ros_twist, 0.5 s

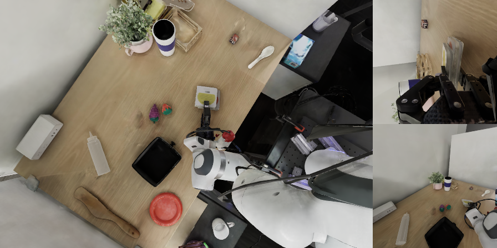R 540 21 45, 41 -85 -34, -14 31 -94, 26. Camera 537 194 902, 4 -7 -100, -86 -51 0

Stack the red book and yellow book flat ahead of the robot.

twist: {linear: {x: 0.004, y: 0.000, z: -0.002}, angular: {x: 0.00, y: -0.01, z: 0.01}}
gripper: {position: 0.041}
